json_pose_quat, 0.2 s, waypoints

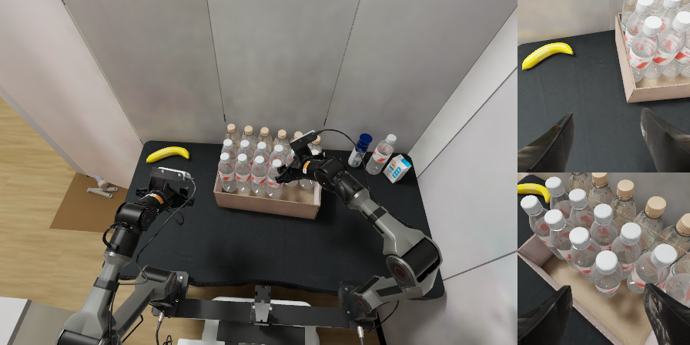R 345 -59 288, 55 41 -73, 59 -81 -1, 62. L 237 277 291, 70 -9 -71, -14 -99 -2, 61. Camera -163 2 1057, 53 4 -85, 6 -100 0
{"right": {"position": [0.345, -0.059, 0.288], "rotation": [0.117, -0.885, -0.285, -0.350], "gripper": 0.062}, "left": {"position": [0.237, 0.277, 0.291], "rotation": [0.020, 0.921, -0.070, 0.383], "gripper": 0.061}}

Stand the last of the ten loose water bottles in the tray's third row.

{"right": {"position": [0.344, -0.058, 0.299], "rotation": [0.125, -0.878, -0.282, -0.366]}, "left": {"position": [0.237, 0.276, 0.289], "rotation": [0.023, 0.922, -0.069, 0.381], "gripper": 0.062}}
